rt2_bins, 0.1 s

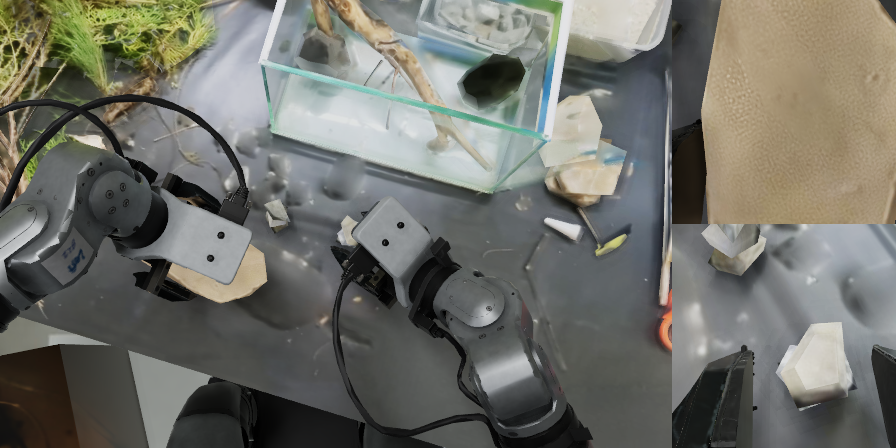R 260 -50 43, 50 58 -64, 75 -66 -1, 41. L 235 95 61, -17 -38 -91, -93 38 2, 67. Camera 149 7 713, 18 -6 -98, 0 -100 6

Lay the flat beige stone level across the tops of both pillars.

0 127 125 131 128 128 128 121 130 123 130 128 128 130 173
